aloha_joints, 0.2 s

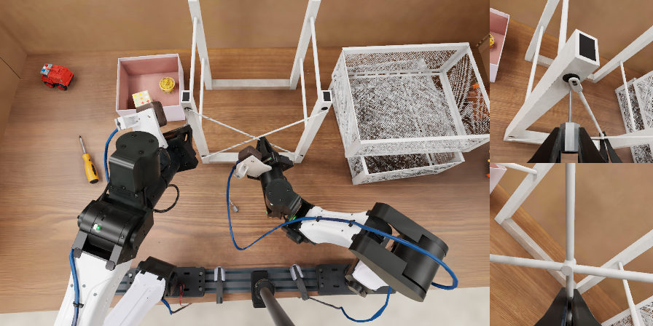R joints 53 95 29 61 43 -40, 332 -8 177, 98 16 -7, 16 -70 69, 4. L joints -20 53 65 -42 -3 -34, 283 157 340, 84 -26 -48, 1 -87 49, 12. Camera 19 47 893, 33 -1 -94, -2 -100 0
[-0.355, 0.917, 1.139, -0.727, -0.049, -0.599, 0.13, 0.921, 1.665, 0.507, 1.057, 0.746, -0.704, 0.04]

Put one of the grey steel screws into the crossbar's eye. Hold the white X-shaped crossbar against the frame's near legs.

[-0.354, 0.906, 1.135, -0.722, -0.048, -0.600, 0.00, 0.921, 1.665, 0.507, 1.057, 0.745, -0.704, 0.00]
